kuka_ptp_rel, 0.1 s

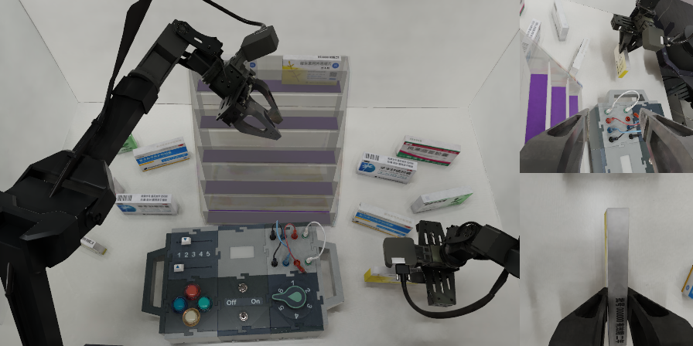R joints -10 -1 56 21 37 -115, 231 -281 94, 3 23 -97, 100 -1 3, 12. L joints -18 28 -25 -53 93 70, 408 -3 333, -31 -74 -60, -93 11 34, 42. Camera 14 7 862, 49 2 -87, 3 -100 0

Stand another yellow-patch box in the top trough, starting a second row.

R: PTP_REL {A1 0.81, A2 0.17, A3 -2.65, A4 0.61, A5 3.23, A6 2.07}
R: GRIP(7.0)
L: GRIP(43.8)
